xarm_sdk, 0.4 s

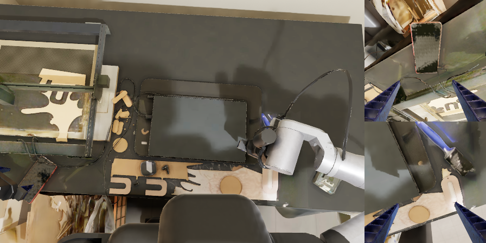R 265 -242 135, 10 -5 -99, -41 -91 0, 103. L 194 554 127, 14 -9 -99, 54 84 0, 97. Camera 158 15 1105, 23 0 -97, -1 -100 0
right.set_servo_cartesian([265.0, -241.5, 134.6, 179.9, -6.2, -24.5])
right.set_gripper_position(850)
left.set_servo_cartesian([193.6, 554.0, 127.0, 179.8, 9.8, 147.1])
left.set_gripper_position(795)

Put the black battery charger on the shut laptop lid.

right.set_servo_cartesian([278.9, -256.0, 128.3, 181.0, -5.2, -24.4])
left.set_servo_cartesian([193.7, 554.3, 127.3, 179.8, 9.8, 147.0])
left.set_gripper_position(803)
